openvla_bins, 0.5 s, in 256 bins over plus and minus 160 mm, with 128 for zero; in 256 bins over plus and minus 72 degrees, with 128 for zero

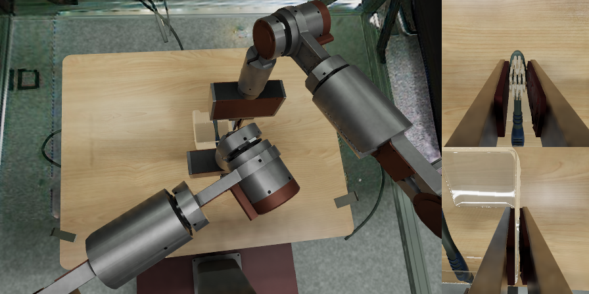R 38 -58 678, -12 37 92, 98 -8 16, 2. L 2 54 643, -8 21 97, -99 10 -10, 12. Base. Camera 749, 9 -19 -98

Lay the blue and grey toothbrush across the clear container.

128 128 128 128 128 128 0 125 101 129 113 129 127 0 128 128 128
